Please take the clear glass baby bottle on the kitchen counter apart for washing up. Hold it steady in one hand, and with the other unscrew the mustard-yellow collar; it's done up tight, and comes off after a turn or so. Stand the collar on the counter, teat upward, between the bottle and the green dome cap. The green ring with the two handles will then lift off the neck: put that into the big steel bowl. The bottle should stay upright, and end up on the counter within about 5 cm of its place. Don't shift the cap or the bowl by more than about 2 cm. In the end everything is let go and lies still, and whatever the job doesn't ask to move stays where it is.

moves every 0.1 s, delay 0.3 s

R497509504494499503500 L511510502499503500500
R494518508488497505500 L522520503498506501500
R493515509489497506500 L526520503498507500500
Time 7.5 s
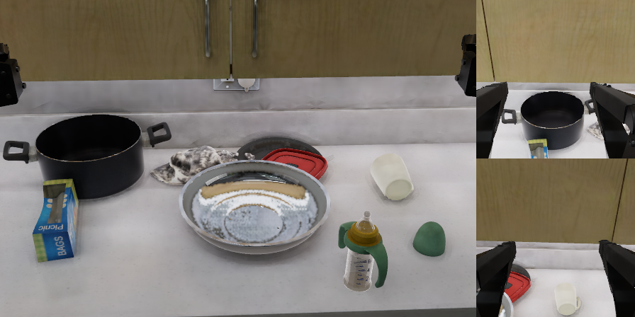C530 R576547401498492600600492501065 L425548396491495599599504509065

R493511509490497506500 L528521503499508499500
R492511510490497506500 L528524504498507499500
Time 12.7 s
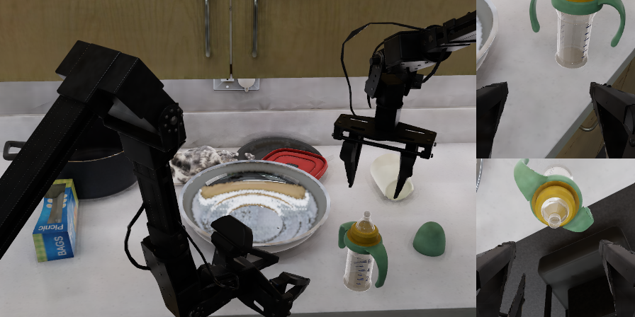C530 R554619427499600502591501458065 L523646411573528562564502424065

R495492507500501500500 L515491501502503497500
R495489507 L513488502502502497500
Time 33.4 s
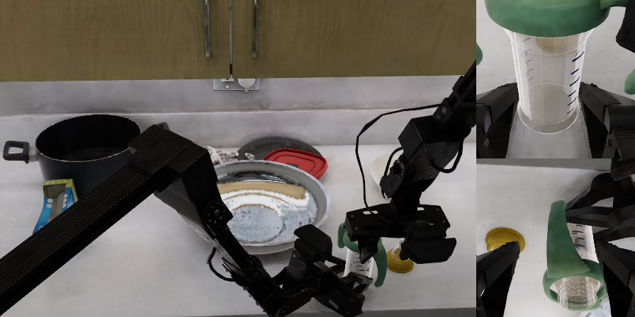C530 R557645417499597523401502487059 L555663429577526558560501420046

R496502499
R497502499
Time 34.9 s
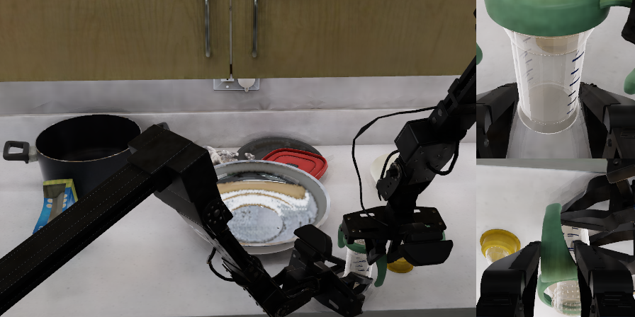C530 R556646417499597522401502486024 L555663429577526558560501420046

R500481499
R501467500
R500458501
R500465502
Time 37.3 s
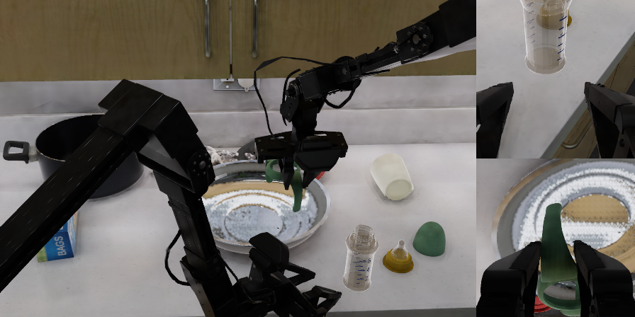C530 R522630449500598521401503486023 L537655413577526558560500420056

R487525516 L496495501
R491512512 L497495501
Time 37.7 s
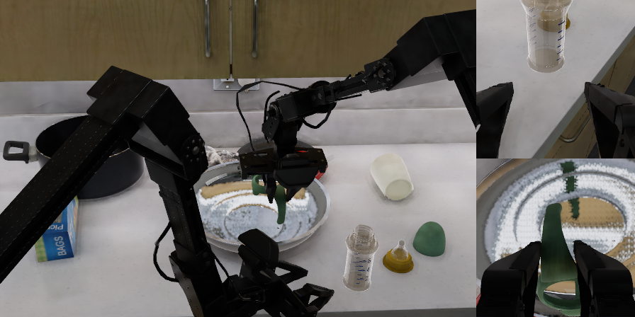C530 R517642454500598521401503486023 L533652411577526558560500420056

R494510508
R493506508
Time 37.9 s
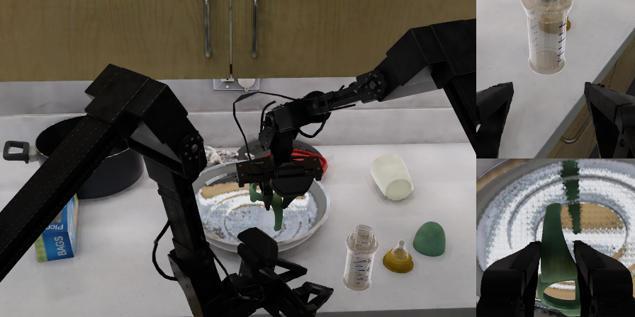C530 R516646455500598520401503486023 L533651411577526558560500420056

R494503507
R494500507
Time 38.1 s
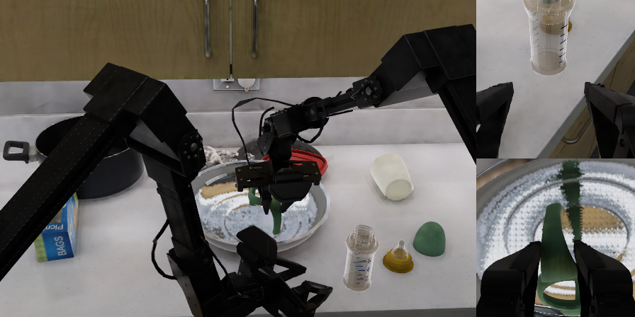C530 R515649456500598520401503486023 L533651411577526558560500420056

R495500507
R496499507
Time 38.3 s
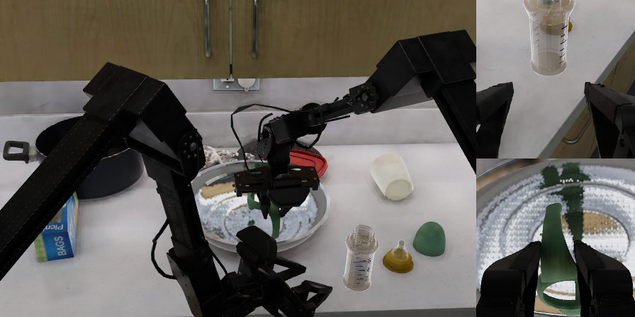C530 R515651456500598520401503486023 L533651411577526558560501420056

R496499507
R496500507
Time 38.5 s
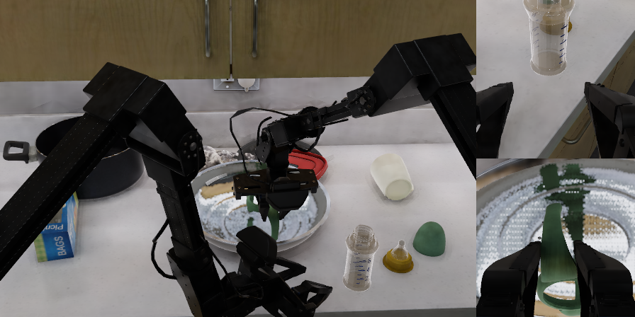C530 R514653456500598521401503486023 L533651411577526558560501420056

R496500505
R497500503
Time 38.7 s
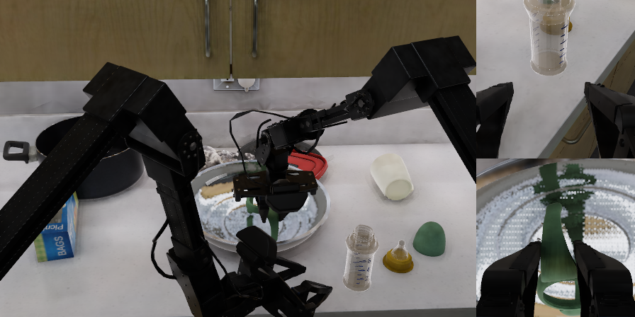C530 R514654457500598521401503486023 L533651411577526558560501420056

R497500502
R497499501
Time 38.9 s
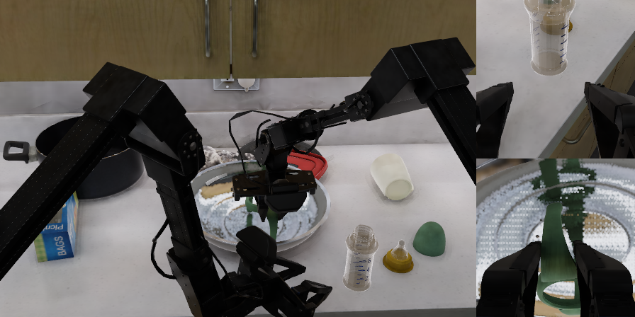C530 R514654458500598522401503486023 L533651411577526558560501420056

R497500501
R497500501
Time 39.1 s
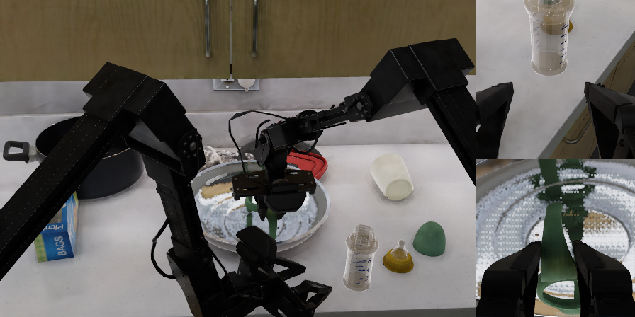C530 R514654458500597522401503486023 L533651411577526558560501420056

R498499501
R498500500
R498500500
R498500500
R498500500
R498500500500500501538
R498500500500500501538
R498498500500500500530
R498495501500500500511
R498495502
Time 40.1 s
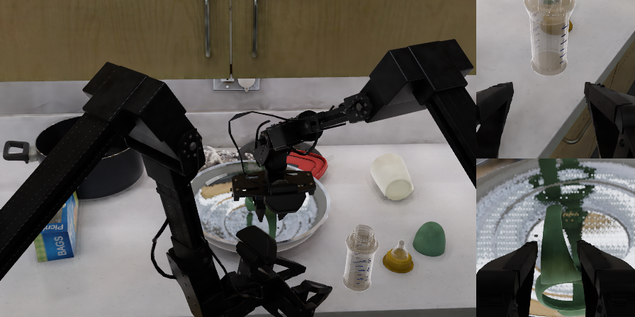C530 R513655458499598522401503486039 L533651411577526558560501420056

R498495503
R499495504
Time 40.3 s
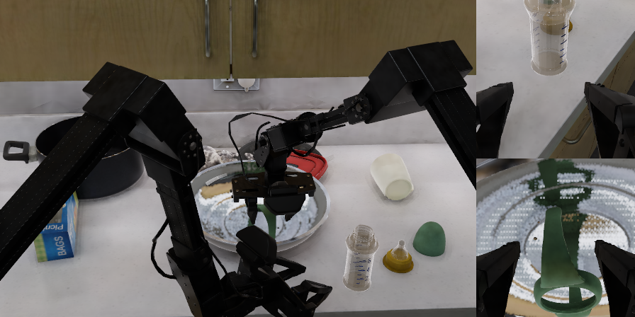C530 R513655458499598522401502486059 L533651411577526558560501420056

R500497503
R500487498
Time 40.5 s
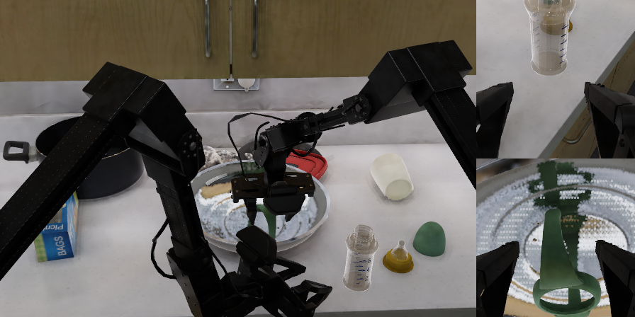C530 R513655458500598521401503486060 L533651411577526558560501420056

R501476495
R503460487
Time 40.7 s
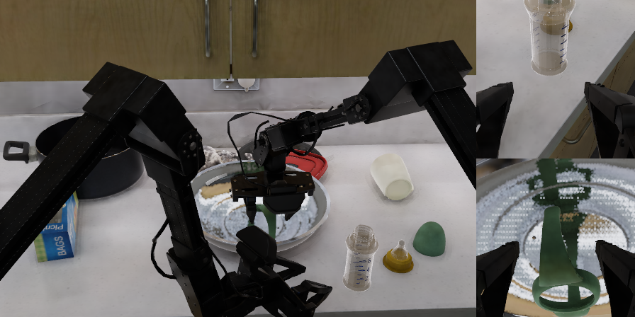C530 R513655458499598522401503486060 L533651411577526558560501420056

R506448482
R511446474
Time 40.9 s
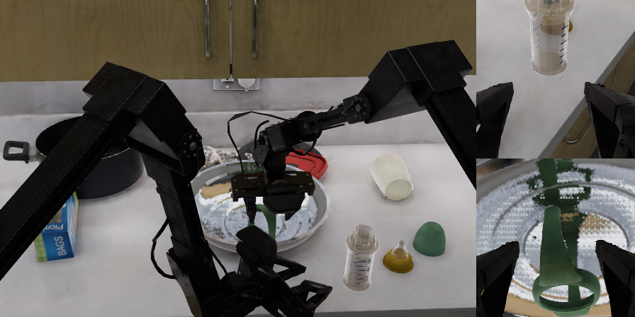C530 R513654458500598521401503486060 L533651411577526558560501420056

R513448468
R514456469
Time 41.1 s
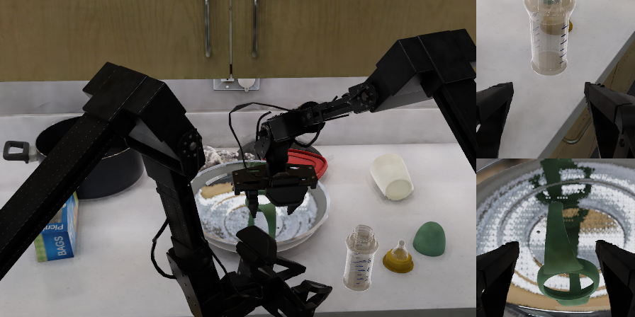C530 R514648455500598521401503486060 L533651411577526558560501420056

R512464472
R508479483
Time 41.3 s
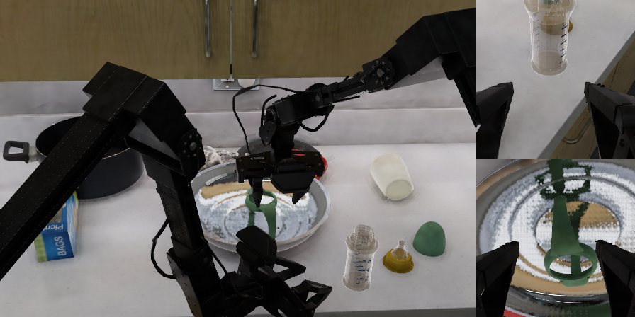C530 R516639451500598521401503486060 L533651411577526558560501420056

R504489491
R502496496
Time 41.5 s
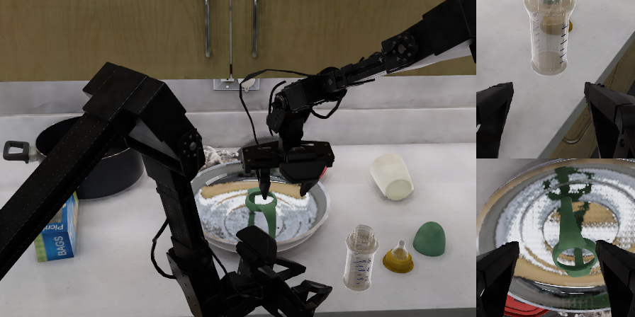C530 R519632446499598522401503486060 L533651411577526558560501420056

R501497497
R501496498
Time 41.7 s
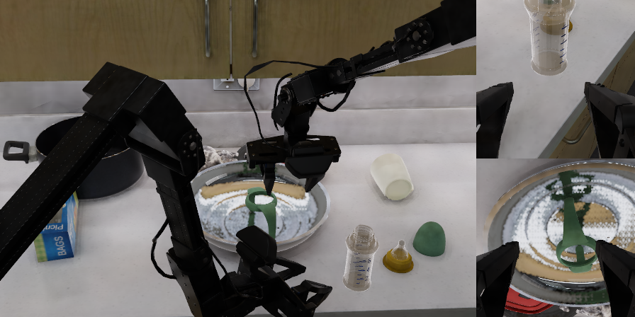C530 R520629444499598522401502486060 L533651411577526558560501420056

R501496498
R501497498
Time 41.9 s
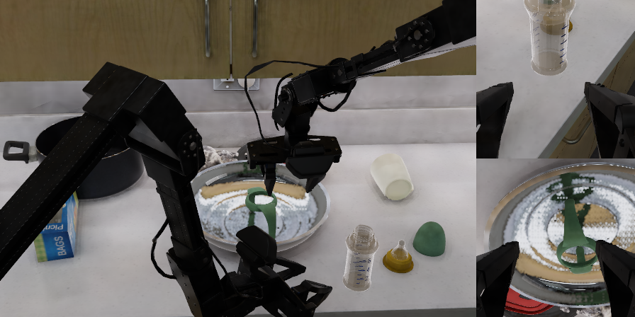C530 R520629443499598521401503486060 L533651411577526558560501420056

hold
hold
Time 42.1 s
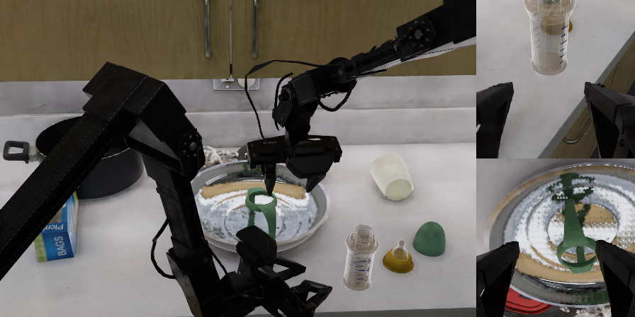C530 R520628443499598522401503486060 L533651411577526558560501420056

hold
hold
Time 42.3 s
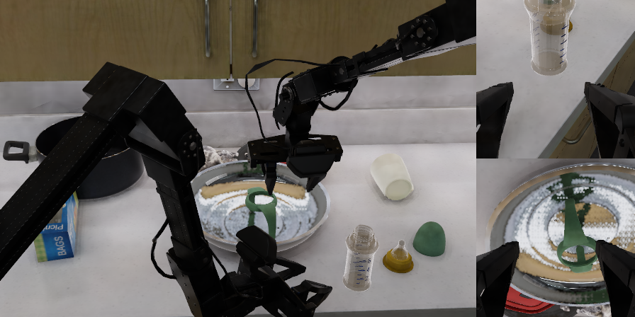C530 R520628443499598522401502486060 L533651411577526558560501420056

hold
hold
